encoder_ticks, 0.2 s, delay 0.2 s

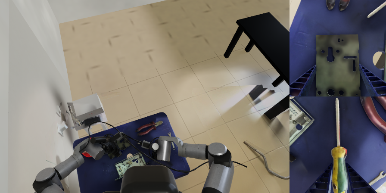R joints -64 -44 82 -101 -47 61 -80, 366 -94 37, 24 16 -96, 93 -31 18, 30. L joints -37 53 -56 -88 66 36 109, 404 147 14, 31 -45 -83, -83 -56 0, 90. Camera 50 -15 1295, 49 -1 -87, -3 -100 0
1320,1546,2979,899,1509,2744,1140,30,1625,2647,1405,1051,2797,2457,3283,90

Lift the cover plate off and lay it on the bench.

1326,1551,2983,908,1514,2739,1139,0,1625,2647,1405,1050,2797,2457,3283,49
